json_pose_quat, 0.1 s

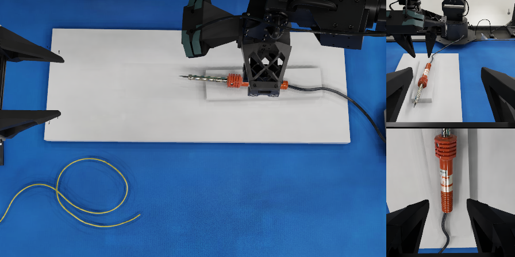R 90 -110 126, -1 -3 -100, 100 -3 -1, 36. L 4 181 266, 1 -100 -1, -100 -1 -1, 65. Camera -150 4 771, 20 -2 -98, 2 -100 2
{"right": {"position": [0.090, -0.110, 0.126], "rotation": [0.007, 0.718, 0.695, -0.016], "gripper": 0.036}, "left": {"position": [0.004, 0.181, 0.266], "rotation": [0.493, 0.503, -0.500, 0.504], "gripper": 0.065}}

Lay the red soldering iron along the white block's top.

{"right": {"position": [0.089, -0.102, 0.153], "rotation": [0.001, 0.720, 0.694, -0.006]}}
